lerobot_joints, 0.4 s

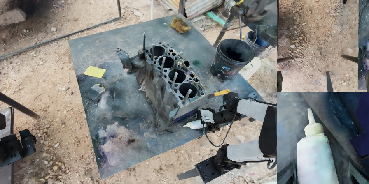R joints -35 84 32 -44 -39 -108, 201 -321 18, 30 56 -78, 93 -36 10, 65. L joints 14 78 99 -83 5 11, 281 364 306, 48 3 -88, 4 -100 -1, 98. Camera 47 69 773, 50 -20 -84, -37 -93 0
{"right_j1.pos": -34.9, "right_j2.pos": 83.8, "right_j3.pos": 32.1, "right_j4.pos": -43.7, "right_j5.pos": -39.0, "right_j6.pos": -107.7, "right_grip.pos": 66, "left_j1.pos": 13.9, "left_j2.pos": 77.7, "left_j3.pos": 99.4, "left_j4.pos": -83.1, "left_j5.pos": 5.1, "left_j6.pos": 10.6, "left_grip.pos": 100}

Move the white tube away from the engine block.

{"right_j1.pos": -34.2, "right_j2.pos": 84.3, "right_j3.pos": 31.6, "right_j4.pos": -43.8, "right_j5.pos": -38.1, "right_j6.pos": -107.4, "right_grip.pos": 43, "left_j1.pos": 13.9, "left_j2.pos": 77.7, "left_j3.pos": 99.4, "left_j4.pos": -83.1, "left_j5.pos": 5.1, "left_j6.pos": 10.6, "left_grip.pos": 100}
